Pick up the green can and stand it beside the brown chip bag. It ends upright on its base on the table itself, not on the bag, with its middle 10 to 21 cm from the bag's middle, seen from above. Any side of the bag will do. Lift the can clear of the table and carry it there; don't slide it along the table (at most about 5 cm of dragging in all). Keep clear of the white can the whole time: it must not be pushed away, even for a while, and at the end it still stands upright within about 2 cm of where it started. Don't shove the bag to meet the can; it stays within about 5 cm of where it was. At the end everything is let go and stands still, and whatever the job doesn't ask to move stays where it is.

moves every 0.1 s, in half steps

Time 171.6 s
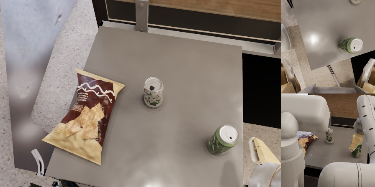C562 R552636269484595527460519410164e542602163

R509508513501508508460
R518516527503516516460
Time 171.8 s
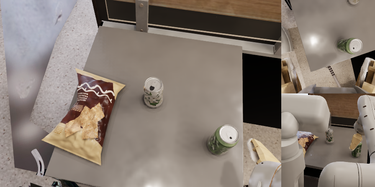C562 R552636271481594529456518412141e543603164

R541530547504530528464
R554538560505538536483
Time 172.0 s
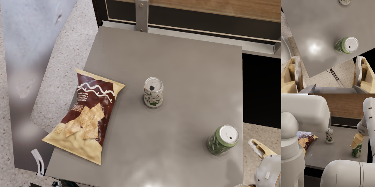C562 R556638277474590534444515418118e545604167

R563550569505542540493
R561554573505544542500
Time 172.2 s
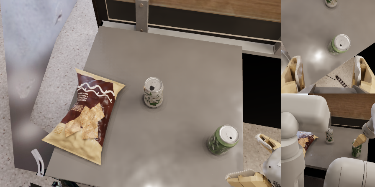C562 R561642285466585541431507428115e548606170

R542552557504536534500
R521548542504528526500
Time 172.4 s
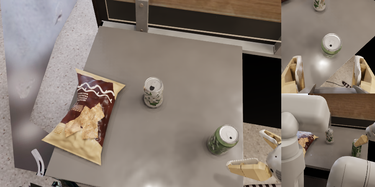C562 R565647291462580547422500437115e551607173

R505528520501514514500
R502514502498504504500
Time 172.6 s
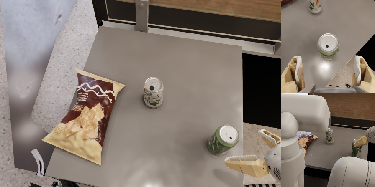C562 R566649292461578549420497440115e551608173

hold
hold
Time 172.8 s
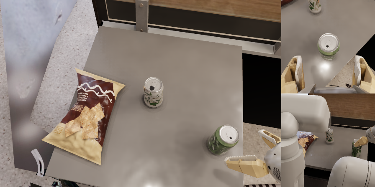C562 R566649292461578548420497440115e552608173

hold
R493516514
R486532527
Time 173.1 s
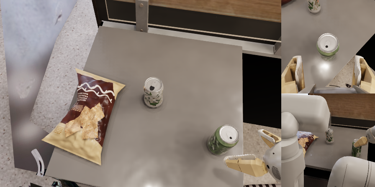C562 R565651294461578549419497441115e552608174

R475548538
R471558542
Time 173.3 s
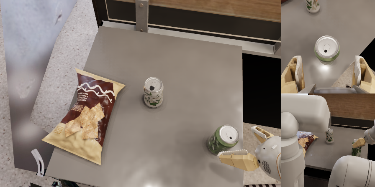C562 R563656298462578549419497441115e552608176

R471558540
R473552536
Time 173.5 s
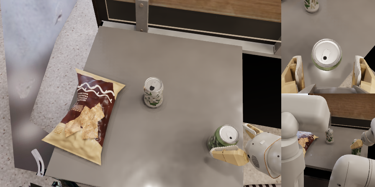C562 R560661302461578549420497441115e553609179

R480540527
R483530519
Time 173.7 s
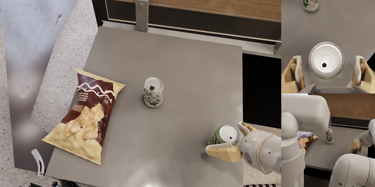C562 R559665304461578549420497441115e553610180

R491516509500500502460
R496506504500500502460
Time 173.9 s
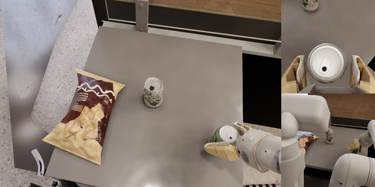C562 R558666305461578548420497441092e554610181

R500502502500500500460
R500500502500500500462
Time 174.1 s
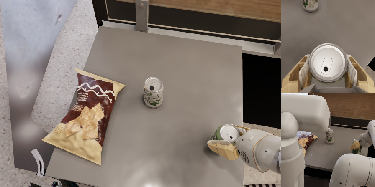C562 R558666305461578548420497441071e554610181

R500500500500500500474
R500500500500500500474
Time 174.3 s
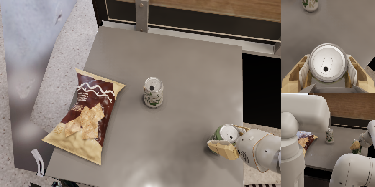C562 R558666305461578548420497441071e554610181

R500500500500500500474
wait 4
R498488502
R496474502
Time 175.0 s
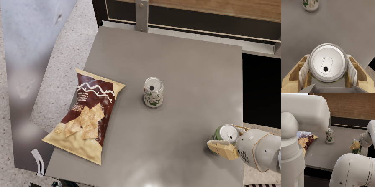C562 R557665305461579548420496440071e553610181

R474448504
R451430507
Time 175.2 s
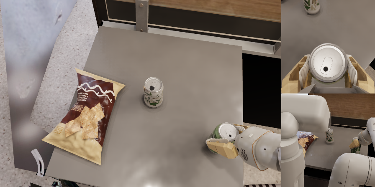C562 R555661305461579547419495441071e552609181

R415430512
R389442512
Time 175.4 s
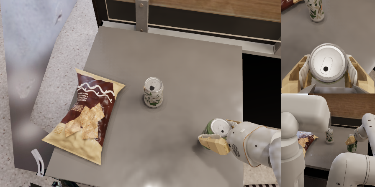C562 R546656306461579548419495442071e550607181

R371460513
R371470513
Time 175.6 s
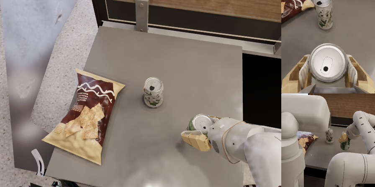C562 R534653308461579548419496442071e548606180

R369482513
R369488511
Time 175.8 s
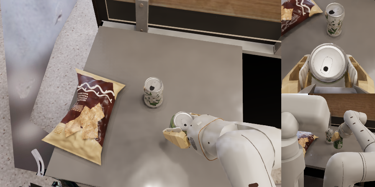C562 R521653309461579548419496442071e546605181

R369498511
R369504511
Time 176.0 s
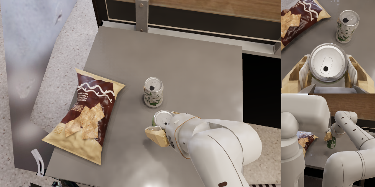C562 R509654310462579548419496442071e544604182

R385514508
R403520507
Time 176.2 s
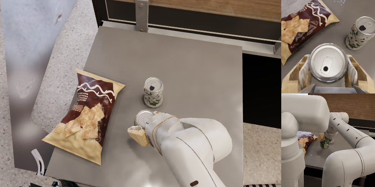C562 R498656311461579548419496441071e543604184

R442524504
R464524501
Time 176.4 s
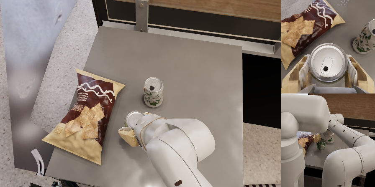C562 R493659312461579548420496441071e542604186

R488510501
R494498500
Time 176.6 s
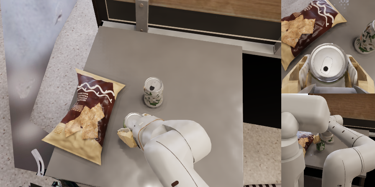C562 R492661312461579548420496441071e542604186

R498494502
R498494502
R498494502
R498492500
R498494500
R498494500
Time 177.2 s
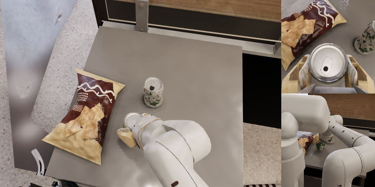C562 R492660312461579548420496441071e542604186

R498496500
hold
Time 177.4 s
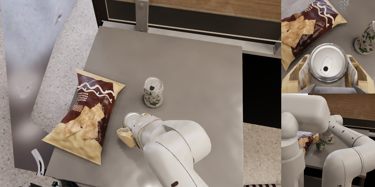C562 R492660312461578548420497441071e542604186

hold
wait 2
R500514500
